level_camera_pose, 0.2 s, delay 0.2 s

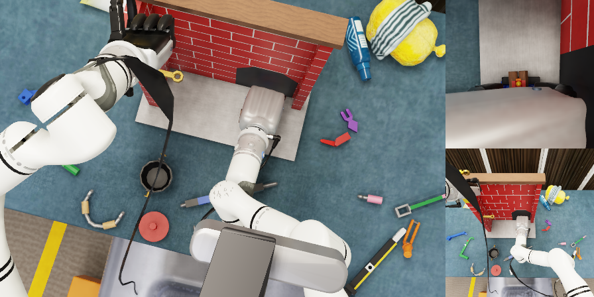R 60 1297 313, -24 97 7, 25 -1 97, 44, tips -13 68 130, -12 132 136, -17 90 80, -35 89 75, -54 94 72. L -143 822 383, -35 -4 94, 22 97 12, 19, tips 20 74 128, 23 117 134, 24 86 78, 40 87 71, 58 93 65. Camera 1360, 0 98 18, 100 0 0
R515824328476597507525499597044t500500500i500500500m500500500r500500500l500500500 L464706346465496594522597512019t500500500i500500500m500500500r500500500l500500500

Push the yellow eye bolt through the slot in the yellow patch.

R515824328476597507525499597050t500501500i500499500 L480721337475516595533594493000
